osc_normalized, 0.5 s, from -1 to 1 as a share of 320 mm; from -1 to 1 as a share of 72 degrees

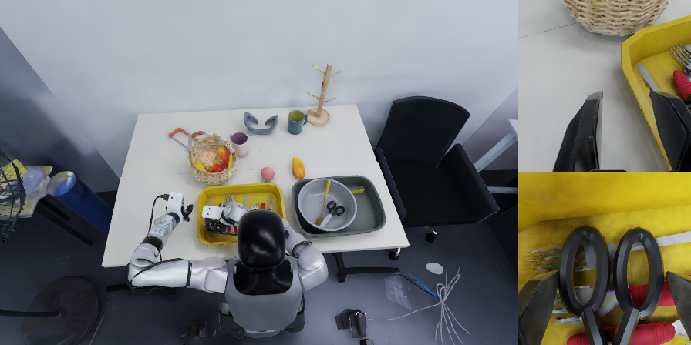R 267 171 26, 12 50 -86, 99 -13 7, 73. L 306 272 120, 78 -25 -57, -29 -96 2, 33. Camera -191 19 1071, 55 -2 -83, -4 -100 0

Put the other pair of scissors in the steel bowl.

[0.005, 0.027, 0.157, 0.258, -0.033, -0.001, 0.21, 0.000, 0.000, 0.000, 0.000, 0.000, 0.000, 0.22]
